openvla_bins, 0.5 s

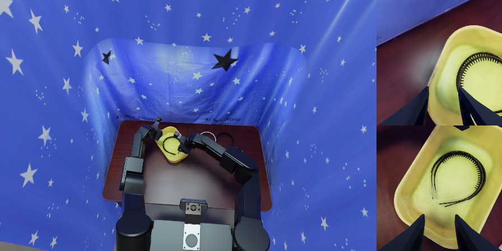R -46 135 1339, -51 31 80, 43 -71 55, 39. L -192 53 1425, 31 11 94, 85 42 -33, 39. Camera 1283, 3 -57 -82

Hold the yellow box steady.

144 129 123 131 123 133 103 128 123 112 137 133 126 102
